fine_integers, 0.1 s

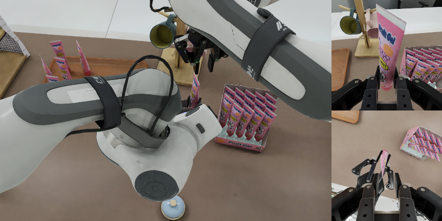R 462 -22 368, 1 1 -100, 30 -95 -1, 30. L 467 -11 229, 86 -15 -48, -17 -99 0, 24. Camera 2 2 851, 57 7 -82, 12 -99 -1
46197,-2175,36804,-30991,-4722,-136,2987,46743,-1068,22932,26188,-2204,15502,2433

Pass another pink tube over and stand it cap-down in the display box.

45999,-2408,37294,-31124,-4180,-50,3019,46300,-2336,23984,26134,-2716,15145,8
